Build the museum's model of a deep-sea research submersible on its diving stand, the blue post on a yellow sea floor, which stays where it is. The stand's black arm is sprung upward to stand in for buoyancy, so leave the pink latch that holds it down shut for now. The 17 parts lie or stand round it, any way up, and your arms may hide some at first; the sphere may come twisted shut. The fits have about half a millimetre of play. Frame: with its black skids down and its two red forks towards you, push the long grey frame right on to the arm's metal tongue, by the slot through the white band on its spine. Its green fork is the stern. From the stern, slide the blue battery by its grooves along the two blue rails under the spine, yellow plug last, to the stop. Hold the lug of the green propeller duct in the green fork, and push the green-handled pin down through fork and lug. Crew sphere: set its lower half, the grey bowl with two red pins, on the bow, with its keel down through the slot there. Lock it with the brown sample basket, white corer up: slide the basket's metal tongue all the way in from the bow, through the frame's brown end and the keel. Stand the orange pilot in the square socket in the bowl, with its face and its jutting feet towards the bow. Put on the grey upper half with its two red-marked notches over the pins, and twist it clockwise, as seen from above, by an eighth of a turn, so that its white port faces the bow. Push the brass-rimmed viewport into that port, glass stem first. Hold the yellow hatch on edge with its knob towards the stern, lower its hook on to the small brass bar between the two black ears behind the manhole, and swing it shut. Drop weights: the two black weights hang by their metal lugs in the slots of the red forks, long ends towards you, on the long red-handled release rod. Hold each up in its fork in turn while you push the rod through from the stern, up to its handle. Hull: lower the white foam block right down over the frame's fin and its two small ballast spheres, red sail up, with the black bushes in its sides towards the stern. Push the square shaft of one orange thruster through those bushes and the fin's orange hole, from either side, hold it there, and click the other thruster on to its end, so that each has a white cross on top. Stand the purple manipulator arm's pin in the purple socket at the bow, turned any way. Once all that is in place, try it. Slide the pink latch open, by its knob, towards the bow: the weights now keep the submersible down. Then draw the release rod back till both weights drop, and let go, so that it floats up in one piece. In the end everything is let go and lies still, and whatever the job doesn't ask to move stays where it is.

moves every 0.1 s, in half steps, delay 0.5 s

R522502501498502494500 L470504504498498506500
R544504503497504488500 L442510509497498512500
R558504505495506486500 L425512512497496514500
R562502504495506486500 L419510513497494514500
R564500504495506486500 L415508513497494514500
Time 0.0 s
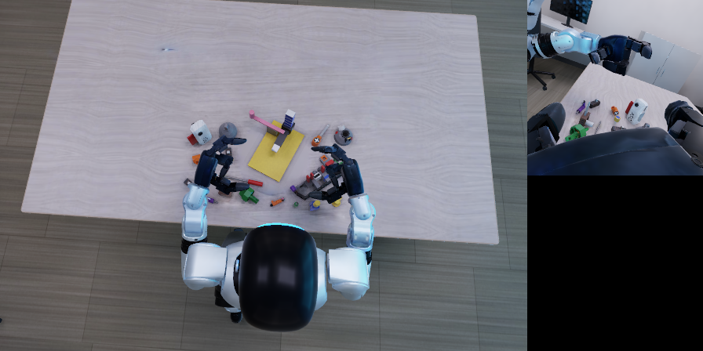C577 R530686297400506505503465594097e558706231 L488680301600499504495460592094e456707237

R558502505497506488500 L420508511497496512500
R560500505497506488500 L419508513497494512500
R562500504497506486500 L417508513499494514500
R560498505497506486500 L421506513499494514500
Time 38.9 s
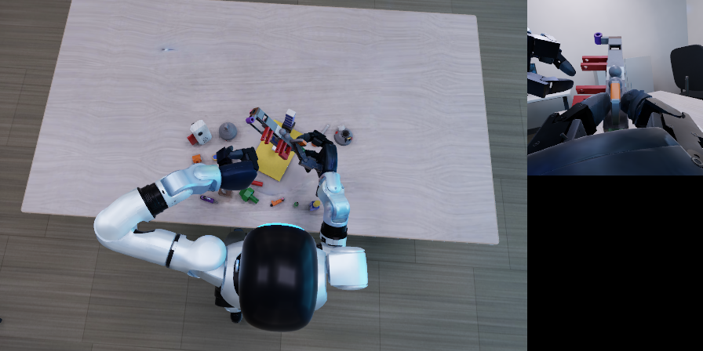C577 R521694319410477536534514593007e544709247 L484688309499546589582552475025e430651262

R498520496497502486496 L449524517487480483500
R494544492493502474496 L441528517485478479500
R494540492495502476496 L449522515487480483500
R492544492493504474496 L445522517487478483500
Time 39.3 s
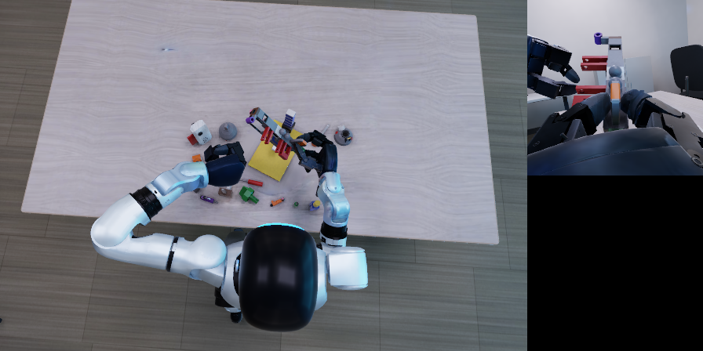C577 R521694319410477536534514593007e544709247 L474693312492554584589541482025e429651258

R491554490492504468496 L437526518485476479500
R494548492492504472496 L447524515487480483500
R494552492492504470496 L473510510495488490500
R493558490490506467496 L492500502
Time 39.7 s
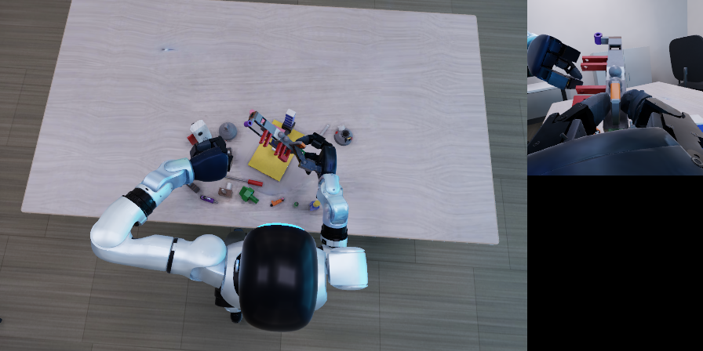C577 R521699318408487537535513593007e545710245 L466697315488562577595530491025e428652257

R491572488488506459496
R491574486487506455496
R493576486487508455496
R495570486488508459496
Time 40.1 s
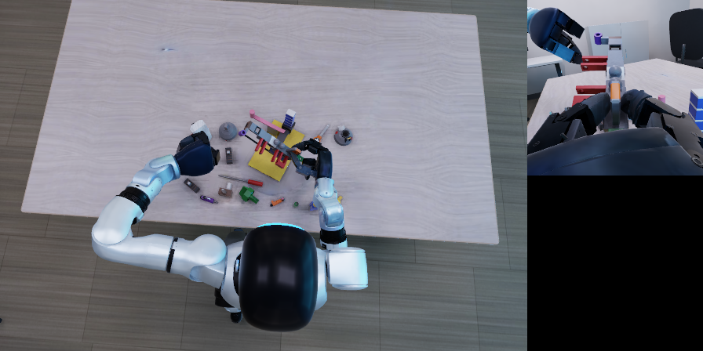C577 R519707316408503539539510592007e547709243 L458700317485568572598521500025e428652257

R497554490490506469496
R500546494492504472496
R502538496493504476496
R500534498495504478496
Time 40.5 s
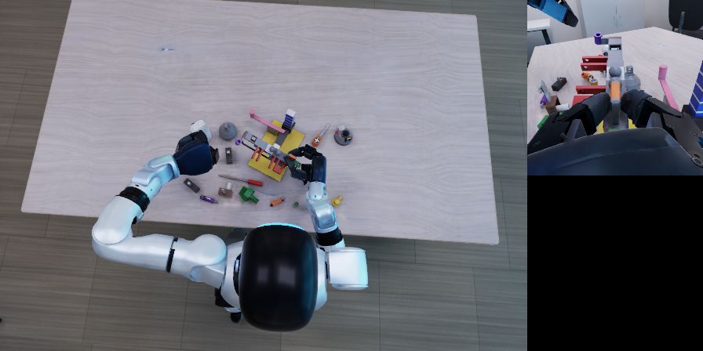C577 R517718314413527540543506590007e547709242 L458700317485568572598521500025e428653258

R500526500495504482496
R502520502497504486496
R506512508497504490496
R509506512500502494496
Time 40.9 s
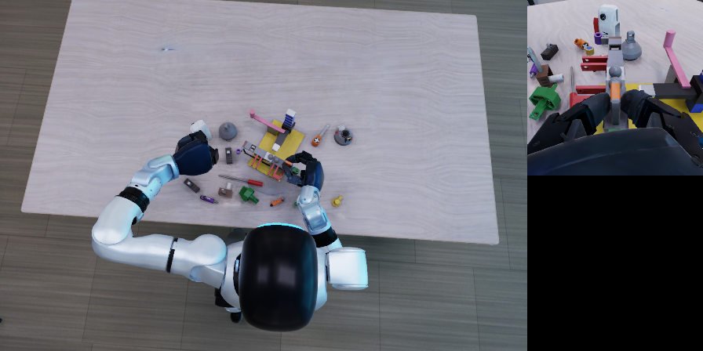C577 R517727312419544540546503589007e547709242 L458700317485568572598521500026e428652257

R511504515
R511504515
R513504513
R508502508
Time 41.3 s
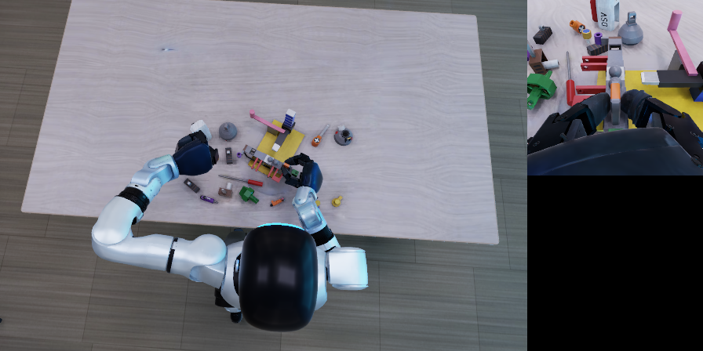C577 R517730312423550539547502588007e546710243 L457700317485568571598521500026e428652257

R506502504
R504500504
R504500504
R504500504
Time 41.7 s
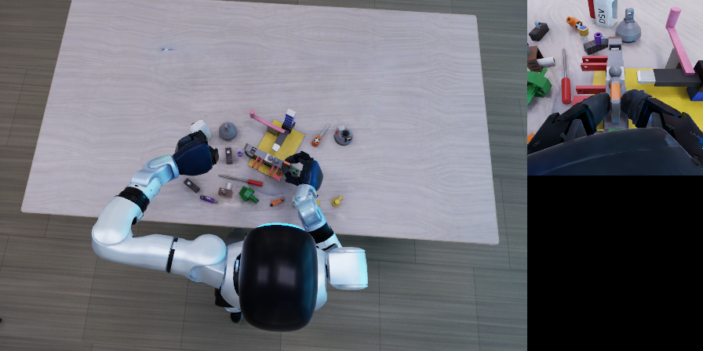C577 R517731314423551539546502589007e546709244 L457700317485568572598521500026e428652257

R504500504
R504500504
R504502504
R504502504
R504500502
R504500502
R504500502
R504500502
R504500502
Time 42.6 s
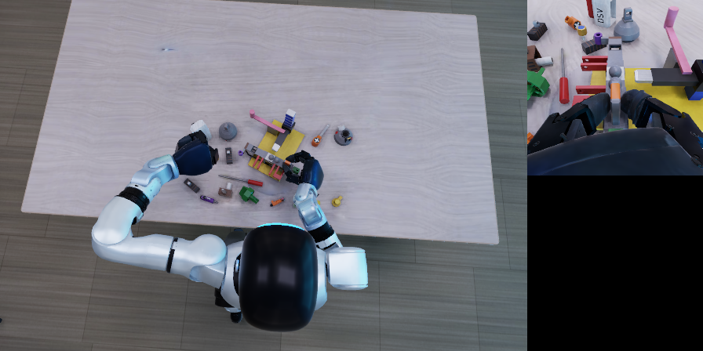C577 R518731314423551539546502589007e547709245 L458700317485568572598521500026e428652257

R504500502
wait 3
R502498506502502500496
R505496512502504500496
R507496512
R502496508
hold
R500502502
hold
hold
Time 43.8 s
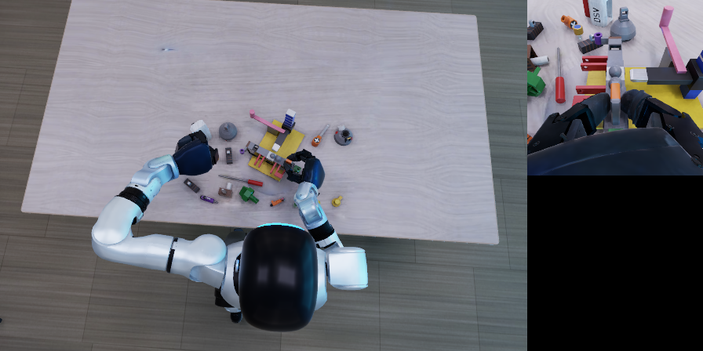C577 R519730316425551541548500588007e547709245 L458700317485568572598521500026e428652257

hold
R496498500
hold
hold
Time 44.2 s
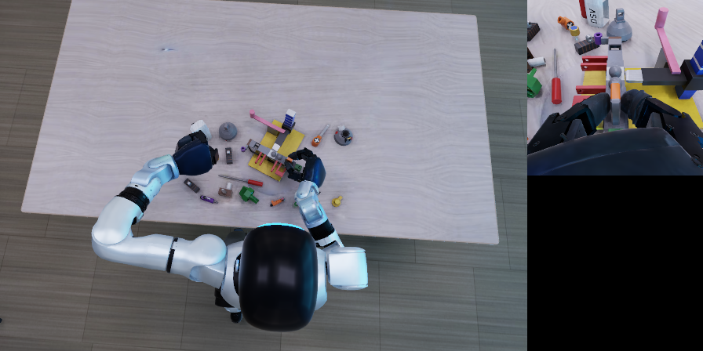C577 R519730316425552541548500587007e546709246 L458700317485568572598521500026e428652257

R496498498
R494498496502500504496
R492498494
R492498492
R496500496
hold
R500500500
hold
R498502500
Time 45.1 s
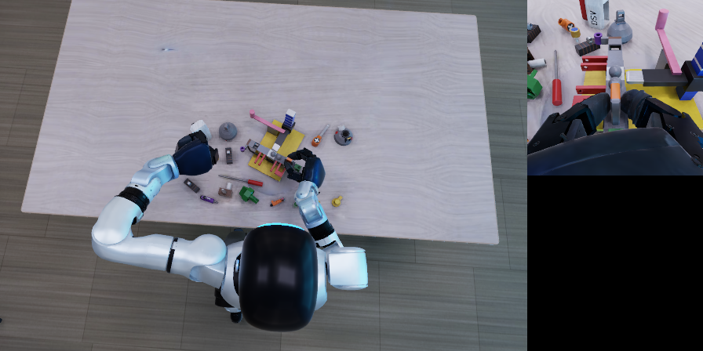C577 R519730316424550542549500587007e546709246 L458700317485568572598521500026e428652257

R498502502
hold
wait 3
R500498500
R502498500498500500496
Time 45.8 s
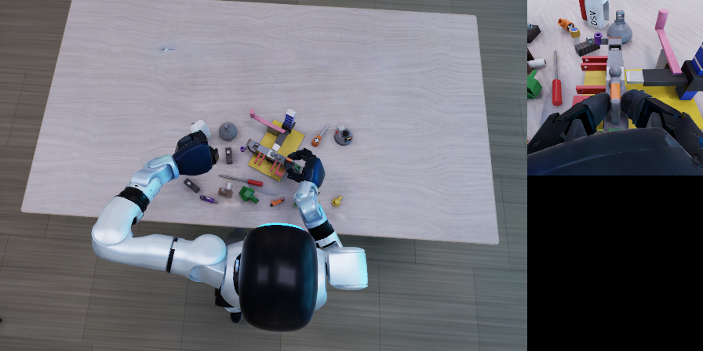C577 R519730316424550542548500587007e546709246 L458700317485568572598521500026e428652257

R502498502
R502500504
R502500502
R504502502
R504502502
R504502504
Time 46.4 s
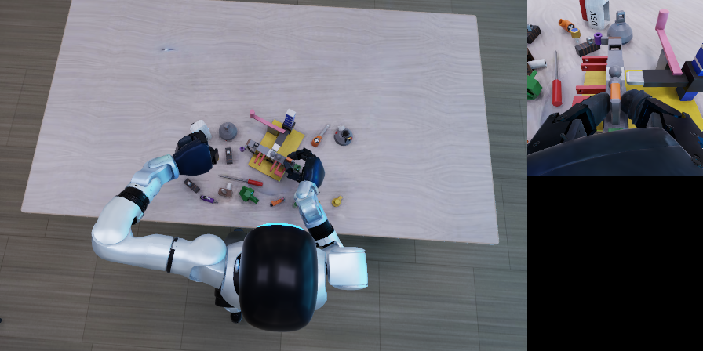C577 R519730316424550541548501588007e546709246 L458700317485568572598521500026e428652257

R504502502
R504500502
R504500502
R504500504
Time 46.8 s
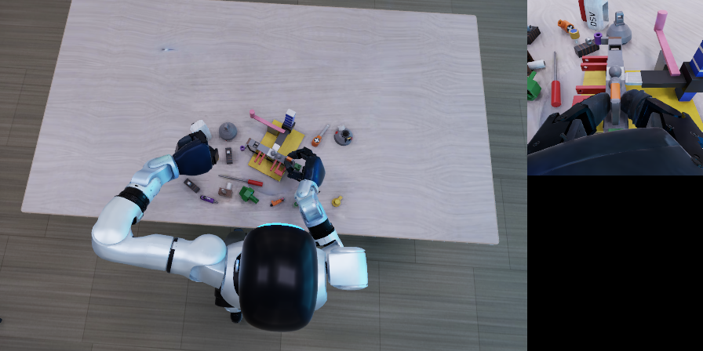C577 R519730317424550541548501588007e546709246 L458700317485568572598521500026e428652257

R504500506
R507500510
R500500500
R500500500
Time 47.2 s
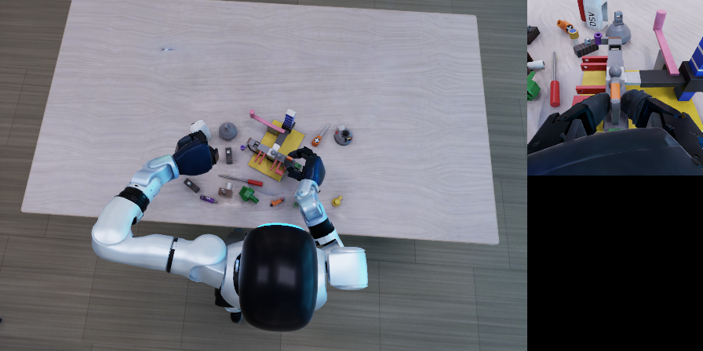C577 R519730317424550541548502588007e546709247 L458700317485568572598521500026e428652257

hold
hold
R498500496
R496500494
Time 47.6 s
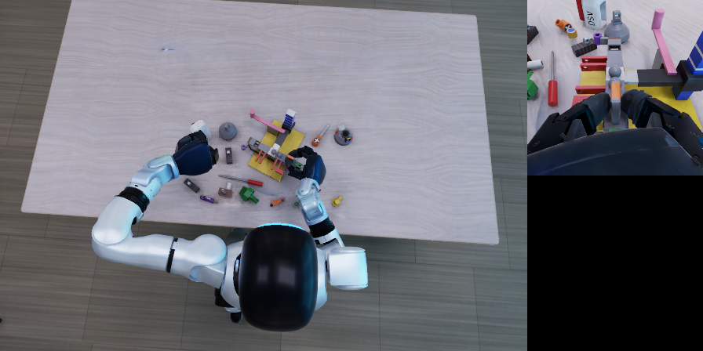C577 R520730318424550541548502587007e546709247 L458700317485568572598521500026e428652257

R496500492
R498500492
R500500494
R502500498
R502500500
R502500502
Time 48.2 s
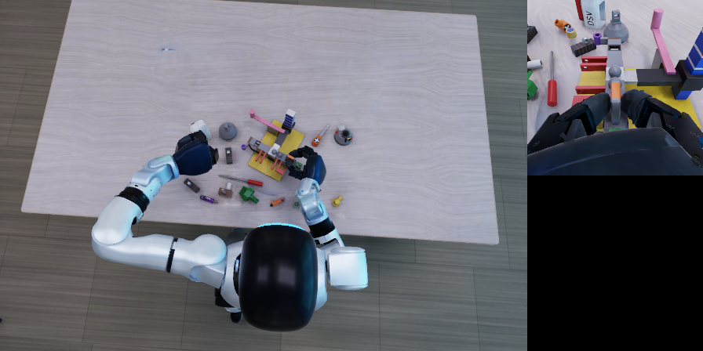C577 R520730318424550542549502587007e546709247 L458700317485568572598521500026e428652257

hold
R502500502
hold
hold
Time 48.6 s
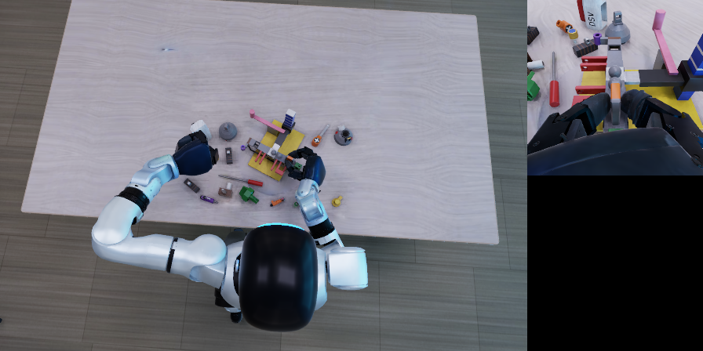C577 R519730318424550542549501587007e546709247 L458700317485568572598521500026e428652257

hold
hold
R502502502500500496496
R504502504
R504502504
R504502504
R504500504
R500500500
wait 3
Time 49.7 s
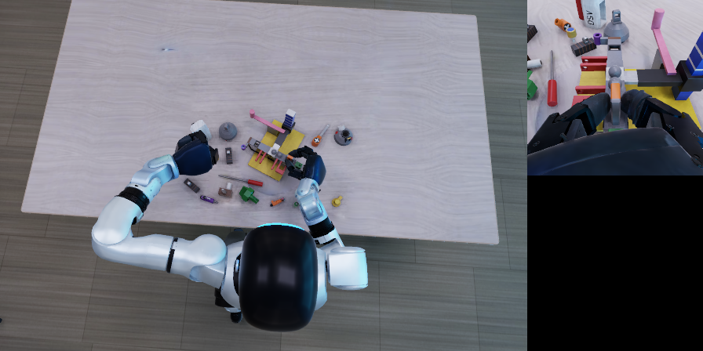C577 R520730318424551541549501587007e546709247 L458700317485568572598521500026e428652257

R500500498
R500498496502502500496
R498498492
R497498490502504500496
R498498494
R500500498
R502500502
